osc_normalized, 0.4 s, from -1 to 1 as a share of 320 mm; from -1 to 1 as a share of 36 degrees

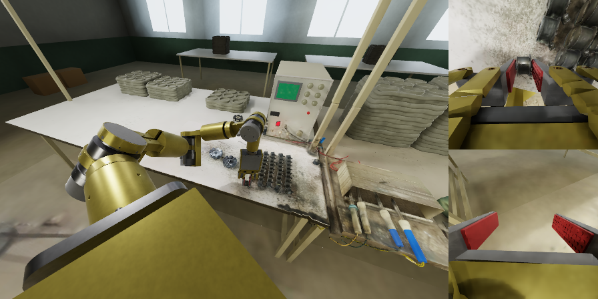R 576 -429 -282, 76 -1 -65, -2 -100 0, 83. L 431 338 36, 0 0 -100, 74 -67 0, 25. Base. Head 50 40. Camera 37 45 651, 49 58 -64, 77 -64 1

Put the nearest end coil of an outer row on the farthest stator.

[0.000, 0.000, 0.000, 0.000, 0.000, 0.000, -1.00, -0.007, 0.000, 0.060, -0.005, 0.000, -0.001, 1.00, 0.000, 0.000, 0.000, 0.000, 0.000]
